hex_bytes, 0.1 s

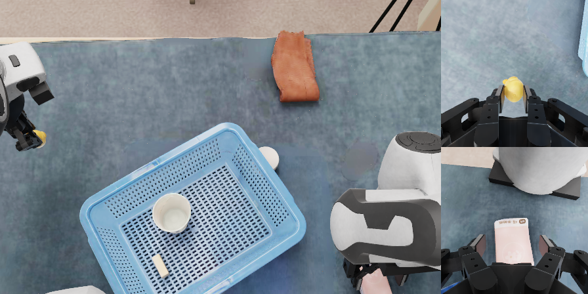R 292 850 55, 4 86 -51, -100 -1 -9, 72. L -336 717 295, 0 100 -1, 52 -1 -85, 25. Camera 891, 0 94 35, 100 0 0

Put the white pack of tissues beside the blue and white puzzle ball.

81782776E7DA7DA70627583684C7FE800800800FF5
